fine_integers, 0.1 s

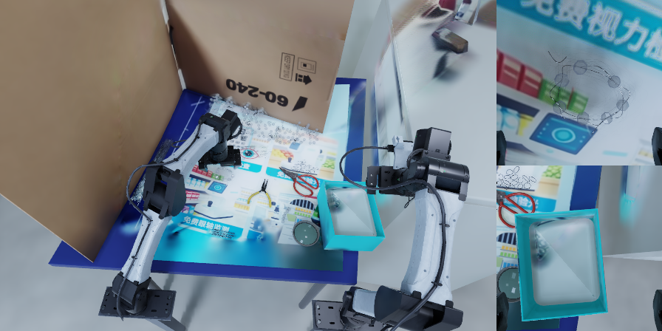R 275 -358 304, 48 -2 -88, -1 -100 2, 98. L 452 112 69, 8 2 -100, 17 -98 -1, 98. Camera -154 -13 972, 57 2 -82, 6 -100 1
27494,-35779,30401,30221,-120,7711,9820,45226,11211,6905,-31137,-2714,-1302,9820

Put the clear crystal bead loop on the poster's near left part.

27494,-35778,30401,30222,-120,7711,9820,45220,10592,4986,-31110,-2746,-1328,9820
